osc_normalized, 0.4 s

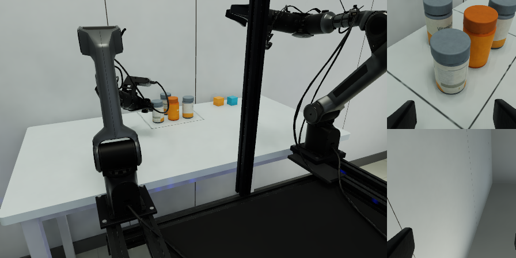R 207 -99 444, 40 90 19, -92 38 13, 84. L 465 126 99, 55 -68 -49, -77 -63 1, 65. Camera -546 377 446, 83 -39 -40, -42 -91 0

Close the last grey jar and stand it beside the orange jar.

[0.000, 0.000, 0.000, 0.000, 0.000, 0.000, -0.69, 0.003, 0.009, 0.001, 0.000, 0.000, 0.000, -0.32]
